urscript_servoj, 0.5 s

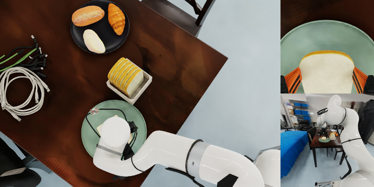R joints 14 -47 -107 -4 -56 -142, 729 166 51, 8 -3 -100, 36 93 0, 97. Camera 558 249 1429, 15 -20 -97, -81 -58 0
servoj([0.2410, -0.8199, -1.8626, -0.0701, -0.9842, -2.4817])
rq_move(81)

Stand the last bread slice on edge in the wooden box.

servoj([0.2309, -0.7711, -1.8080, -0.0396, -0.9215, -2.3709])
rq_move(84)
